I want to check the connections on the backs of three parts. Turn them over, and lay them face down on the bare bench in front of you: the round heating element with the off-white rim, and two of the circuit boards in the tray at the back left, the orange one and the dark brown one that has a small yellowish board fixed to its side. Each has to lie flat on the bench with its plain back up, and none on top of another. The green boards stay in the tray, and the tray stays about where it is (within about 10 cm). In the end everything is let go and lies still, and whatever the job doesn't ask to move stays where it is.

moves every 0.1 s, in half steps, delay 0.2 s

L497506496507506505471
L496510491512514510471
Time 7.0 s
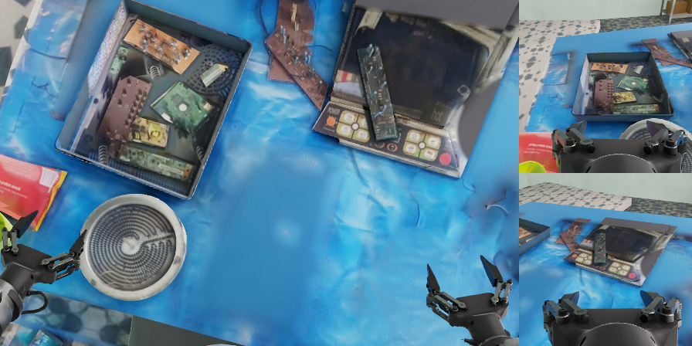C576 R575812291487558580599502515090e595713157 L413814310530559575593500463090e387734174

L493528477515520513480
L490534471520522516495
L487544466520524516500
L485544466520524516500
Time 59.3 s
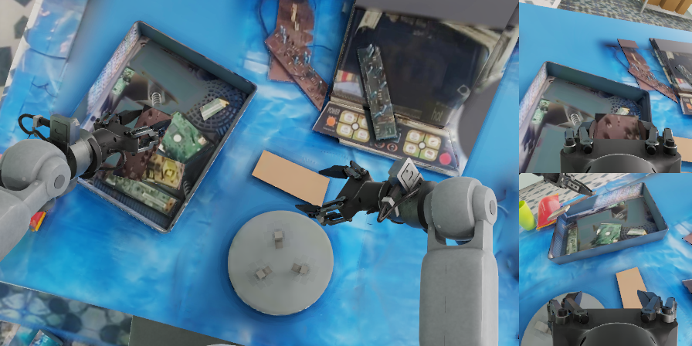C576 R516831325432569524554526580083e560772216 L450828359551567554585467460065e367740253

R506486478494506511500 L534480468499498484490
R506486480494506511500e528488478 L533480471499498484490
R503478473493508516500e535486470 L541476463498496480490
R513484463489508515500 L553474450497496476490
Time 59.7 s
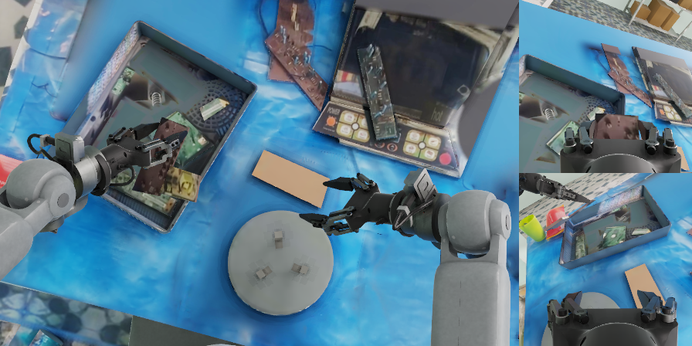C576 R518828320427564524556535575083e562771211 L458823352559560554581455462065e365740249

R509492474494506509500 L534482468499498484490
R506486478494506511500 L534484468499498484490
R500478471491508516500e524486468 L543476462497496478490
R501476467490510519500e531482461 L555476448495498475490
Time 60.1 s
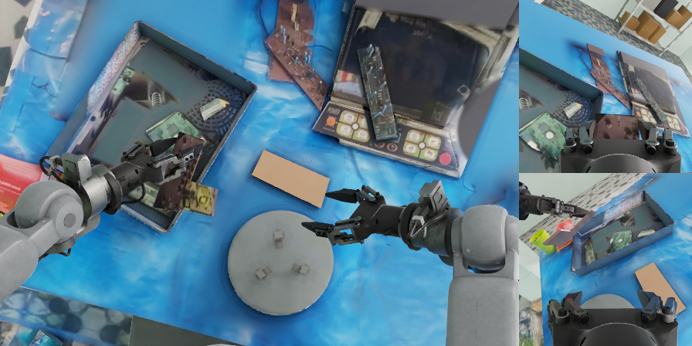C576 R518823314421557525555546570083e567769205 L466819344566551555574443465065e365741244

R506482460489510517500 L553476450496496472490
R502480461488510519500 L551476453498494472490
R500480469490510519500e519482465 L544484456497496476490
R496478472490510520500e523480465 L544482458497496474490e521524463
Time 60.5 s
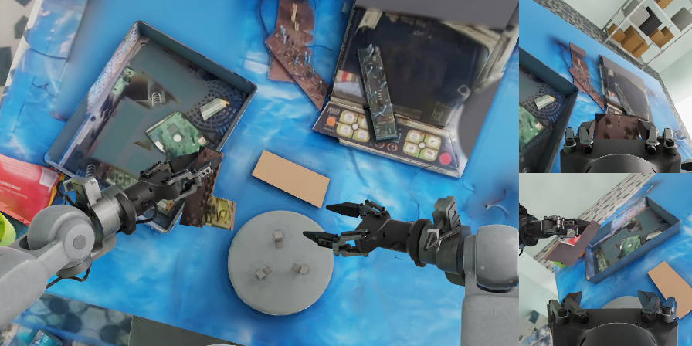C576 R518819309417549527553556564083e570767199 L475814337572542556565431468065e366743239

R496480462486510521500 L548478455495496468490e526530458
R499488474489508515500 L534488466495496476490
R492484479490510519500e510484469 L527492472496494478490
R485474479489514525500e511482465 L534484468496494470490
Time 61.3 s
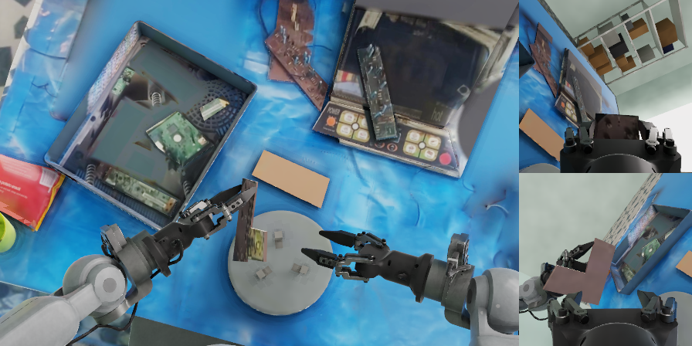C576 R515810299410528534542579545083e572761186 L492807321579514559535410475065e375752227

R486502493489506515500 L515502483496496480490
R488500500489510517500 L513496485497496476490
R484498501490510519500e496498493 L515502483496496478490
R492500500494506509500e514492497 L506504491498496488490
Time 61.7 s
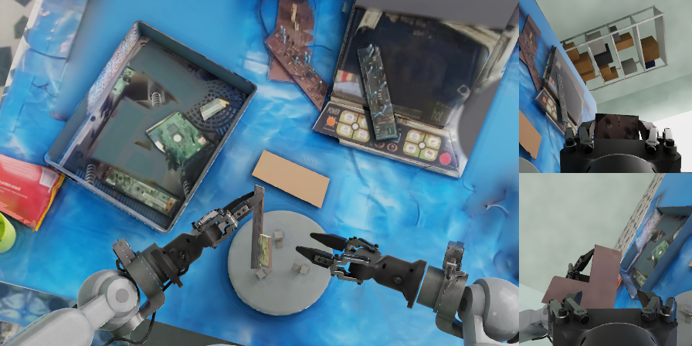C576 R512807299409519538534586538083e572761185 L496805318579502561519404478065e380756223

R494506499494504509500 L507502493497496486490
R493502504493508514500 L507500493498496480490
R489502504490510519500 L510502488497496478490
R493500504493506514500e510494500 L504506491497498486490
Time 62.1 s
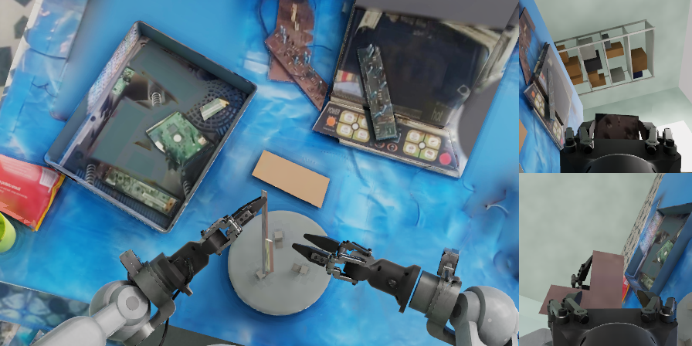C576 R510807299410512542527591532083e572760184 L498804316577493563508402480065e384759221

R493504504491508516500e512494500 L503506493495498487490
R494504501486512521500 L503502495496498480490e534516487
R494504501486512521500 L504502497498498488490e528514488
R494504501488512521500 L496508503
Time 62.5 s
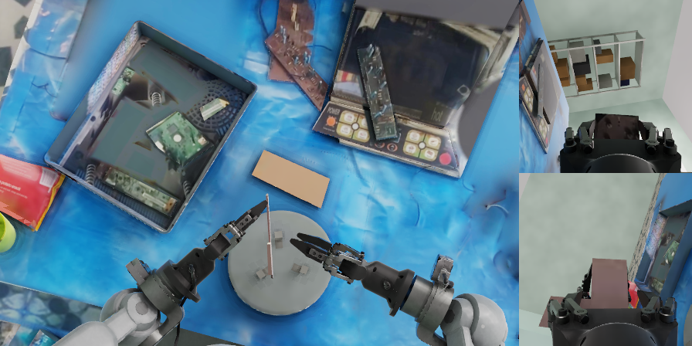C576 R508806300412504547517595524083e571760183 L499803314575484565495402482065e389762220

R499504504494508511500e504498499 L495504503
R498506500e513496501
R499506496
R502502500
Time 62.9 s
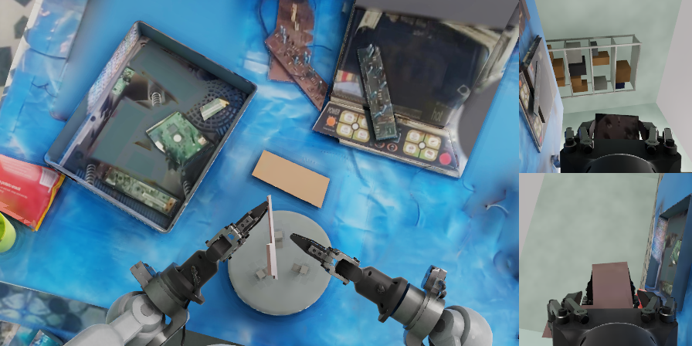C576 R507806301415497553508598517083e568761182 L499804314573482566492402483065e392763218

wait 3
R491504508
R480506514
R482502512
R482500510e507504513
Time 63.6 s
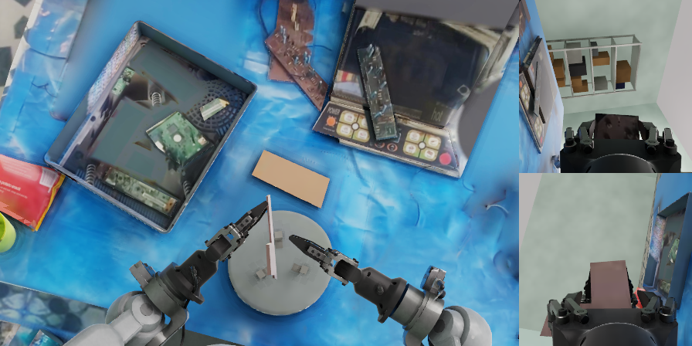C576 R506807301415498553508598517083e569761182 L499804314573483566492402483065e392763218

R482502512e509502512
R482502510
R486500511
R486500511
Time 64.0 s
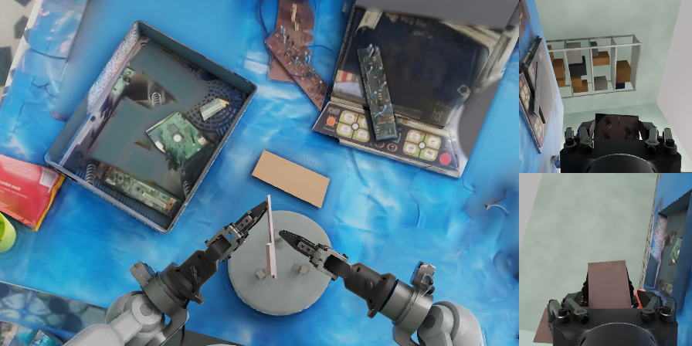C576 R503807303415498553508598517083e569762184 L499804314573483566492402483065e392763218

R489498508
R489498508
R488500509
R489498506
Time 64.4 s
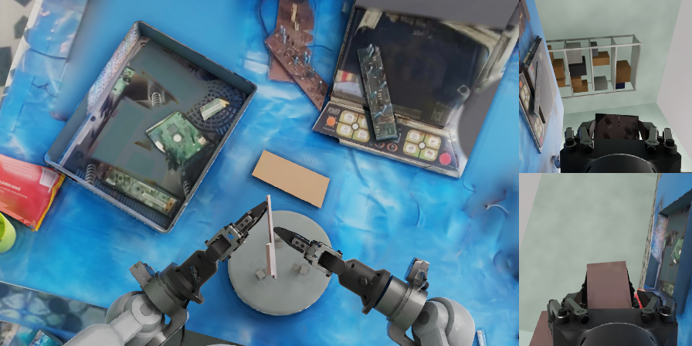C576 R501807304415498553508598517083e568763185 L499804314573483566492402483065e392763218

R495498503502498500460
R498500502500498500460
R500500502500500500460
R500500502500500500460
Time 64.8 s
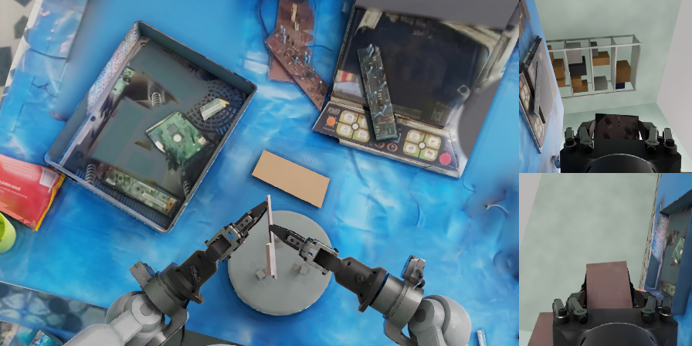C576 R499807305415498552508598517069e568763186 L499804314573483566492402482065e392763218

R500500502500500500460
R500500502500500500460
hold
hold
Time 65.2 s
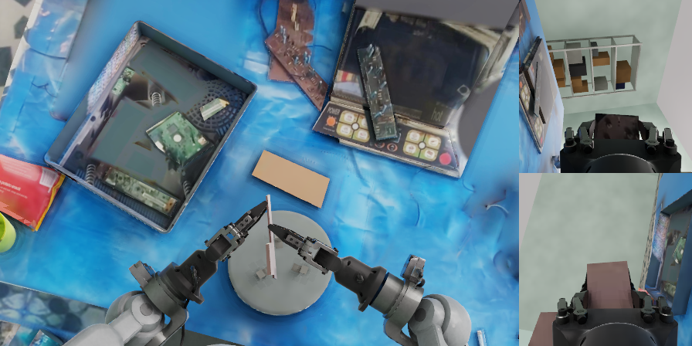C576 R499807305415498552508598517064e568763186 L499804314573483566492402482065e392763218

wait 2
L502500498500500500520
L502500498500500500520
L500500500500500498518
L500500500500500498506
R515502501502498491490 L481502498500500500506
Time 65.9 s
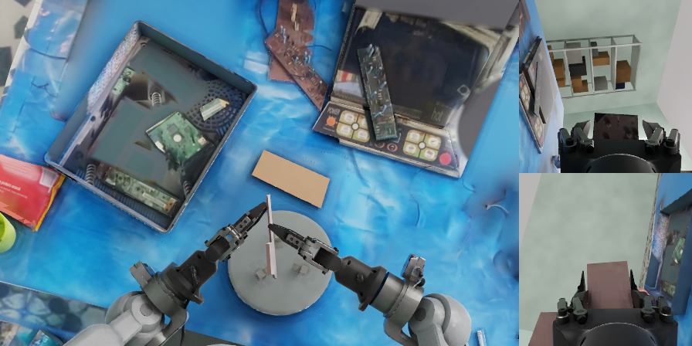C576 R499807305415498552508598517064e568763186 L499804314573482566492402482081e392763218

R527504501505496483490 L462504496500500500506
R543508501507496476490 L441508490
R547514500507494476490 L432508486
R551520498507494476490 L427510482
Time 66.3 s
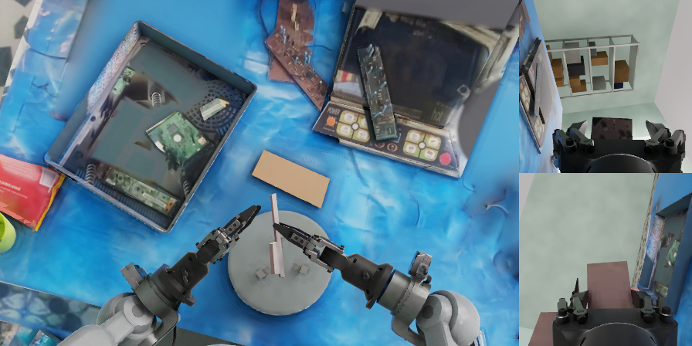C576 R503808306414503551515597519064e571762186 L494804313574481565491402482088e390762218

R535512499505496485490 L453506489
R533512499505496485490 L452506485
R536520499506494480490e538482508 L441504480
R547524500507494476490e543478511 L428510476e475474477
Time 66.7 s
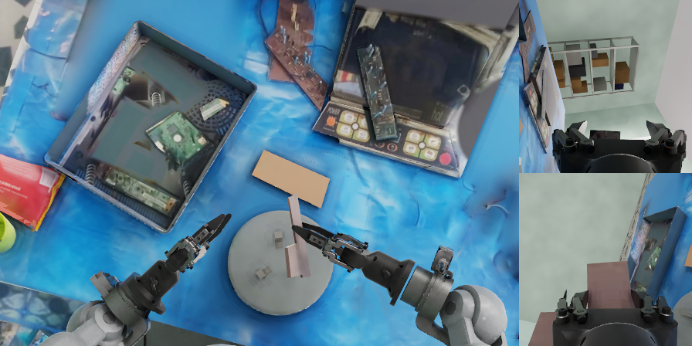C576 R511812306414513549528593523064e577759187 L482805310574482565492402482089e383757216

R533518499503496483490 L454508485e488486480
R536524499504494481490 L458506486
R549534498508492472490 L451502482
R545528501505494476490 L456506485
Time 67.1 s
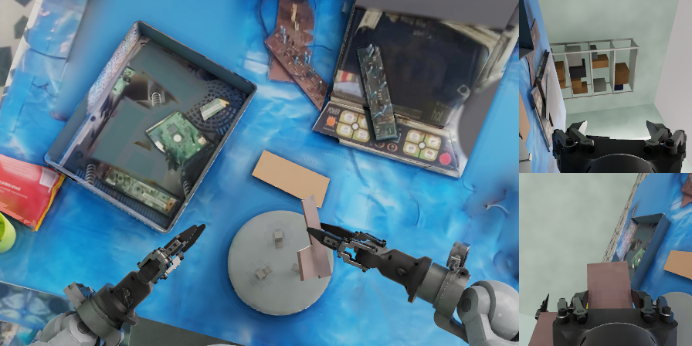C576 R518816306415523547539588527064e583756189 L471806306574482565491402482089e379753213

R545534499505494476490 L474508491
R551544500506494472490 L480502494
R540534498506496478490e504498501 L485504497
R538536498506494478490e498502500 L492504500
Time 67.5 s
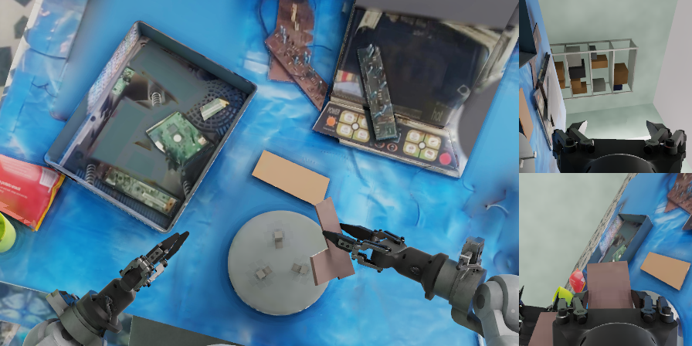C576 R527823306418536544552578533064e588754190 L465806303574482565491402482089e376751212

R543544499507494474490
R535534501506496478490
R535538501505494476490
R538552498508492468490e494504501
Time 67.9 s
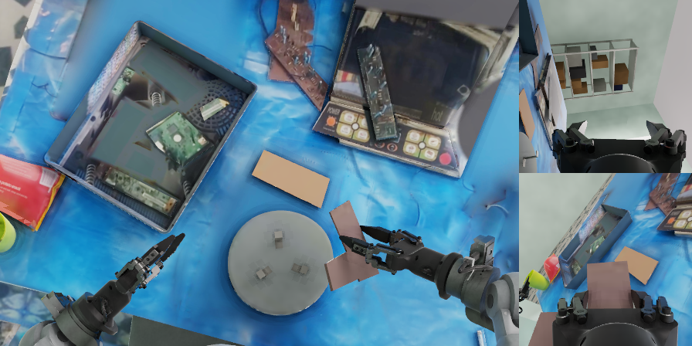C576 R536831306424548543564567539064e589753191 L463806302574482565492402482089e376750211

R540556498509492463490e487508497
R533550501510494467490
R522548497510492467490
R520548496509490465490
